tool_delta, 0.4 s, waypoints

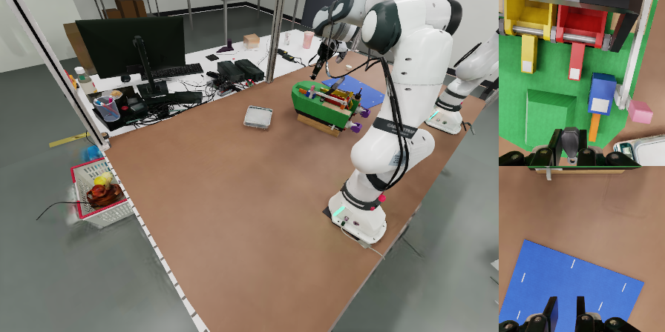R 733 372 1356, -3 100 2, -81 -4 58, 22. L 383 504 1135, -11 99 11, -44 5 -90, 19. Camera 752, 5 74 67, 100 -7 0

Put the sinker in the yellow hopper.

R500500500500500500499 L639450432498491512481
